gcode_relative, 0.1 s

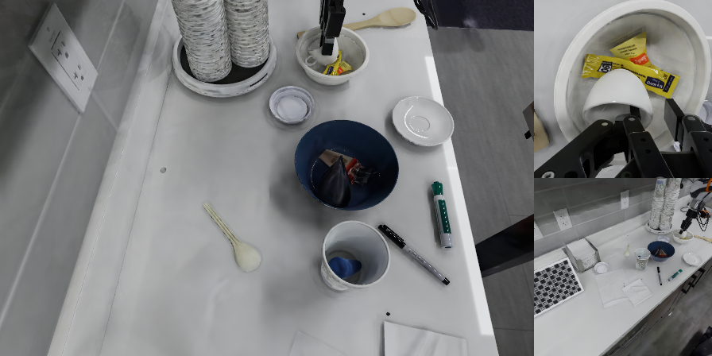R 656 -266 65, 1 39 -92, -6 92 39, 29. Camera 748 307 573, 3 -45 -89, -100 -5 0

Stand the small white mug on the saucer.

G91 G1 X-0.2 Y0.0 Z0.4 A0.0 B0.0 C0.0 S29.5
